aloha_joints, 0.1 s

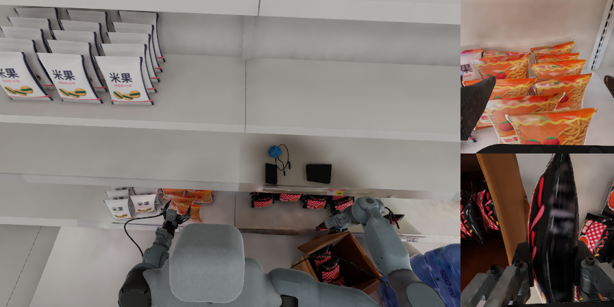R joints -31 -16 -21 103 7 19 -60, 324 -512 409, 14 10 -99, 93 33 16, 28. L joints 102 -73 -32 -129 -13 13 2, 413 199 385, 95 -17 -27, -18 -98 1, 101. Camera -82 -36 1602, 55 0 -84, 4 -100 2
[1.787, -1.279, -0.553, -2.247, -0.233, 0.220, 0.027, 1.00, -0.536, -0.286, -0.358, 1.802, 0.121, 0.339, -1.055, 0.28]

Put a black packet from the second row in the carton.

[1.787, -1.279, -0.553, -2.247, -0.233, 0.220, 0.027, 1.00, -0.532, -0.341, -0.344, 1.816, 0.124, 0.406, -1.110, 0.22]
